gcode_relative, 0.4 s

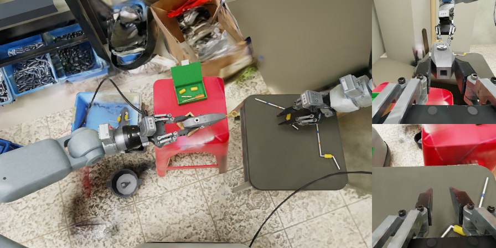R 425 -277 492, -5 66 -75, 100 5 -2, 25. L 391 -8 565, 22 -97 -1, -97 -22 1, 29. Camera 154 3 1285, 31 1 -95, 0 -100 -1

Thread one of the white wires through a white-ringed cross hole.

T1 G91 G1 X-22.2 Y-41.3 Z-1.1 A-4.5 B-0.5 C-1.0 S25.9
T2 G91 G1 X0.0 Y0.0 Z0.0 A0.0 B0.0 C0.0 S0.0
